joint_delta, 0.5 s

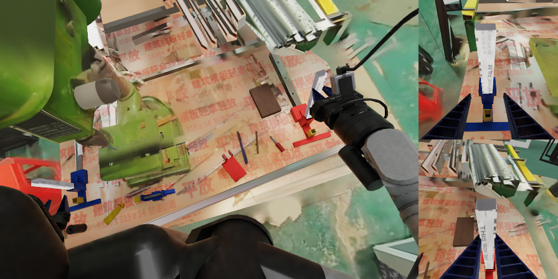R joints 56 -65 -34 -108 45 -13 23, 301 -582 248, 88 -8 -48, -3 -99 10, 22. L joints 46 36 -6 -132 -28 13 33, 279 305 142, 90 -5 -42, -6 -100 1, 53. Camera 74 -247 843, 31 1 -95, -31 -94 -11

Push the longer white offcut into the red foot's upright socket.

R488511495514507479481478 L504498503499498496500501
